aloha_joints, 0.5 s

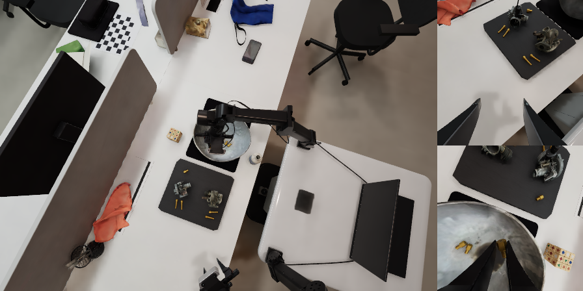R joints 16 135 139 -80 -27 -93, 462 -89 135, 5 49 -87, 92 33 23, 16. L joints 37 77 65 -61 40 67, 286 377 168, 54 -39 -74, -58 -81 0, 59. Camera 378 61 967, 6 -19 -98, -94 -34 1
[0.637, 1.335, 1.138, -1.070, 0.700, 1.162, 0.68, 0.275, 2.360, 2.426, -1.398, -0.463, -1.629, 0.18]

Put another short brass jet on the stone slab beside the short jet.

[0.637, 1.335, 1.138, -1.070, 0.700, 1.162, 0.69, 0.380, 2.399, 2.455, -1.151, -0.472, -1.209, 0.00]
